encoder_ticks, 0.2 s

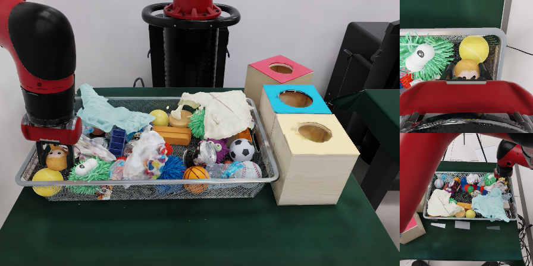R joints -30 -15 -10 66 6 35 65, 688 -312 78, 3 -14 -99, -3 -99 14, 41. Camera 1177 -68 521, -79 8 -61, 7 100 4
1710,1876,1933,2796,2115,2447,2783,41

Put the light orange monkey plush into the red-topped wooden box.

1666,1785,1999,2918,2124,2335,2750,35
